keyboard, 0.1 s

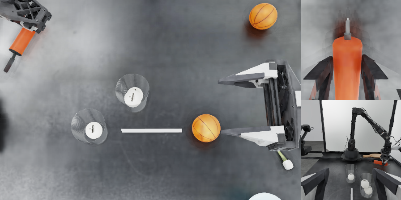R 123 549 150, -100 0 -1, -1 -1 100, 79. L -316 766 423, 1 100 1, 91 -1 -41, 33. Camera 793, -1 96 28, 100 1 0

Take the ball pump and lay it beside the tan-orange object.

L> f1 x33
